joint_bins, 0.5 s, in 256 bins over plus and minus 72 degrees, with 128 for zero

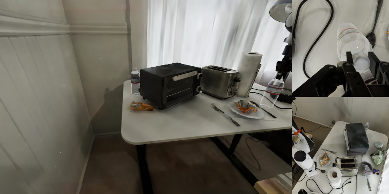R joints -52 -2 31 -140 2 140 -30, 443 -179 194, 0 0 -100, -12 99 0, 28. Camera -81 684 413, 87 -17 -46, -19 -98 0

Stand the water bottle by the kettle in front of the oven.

135 99 123 125 142 103 121 0
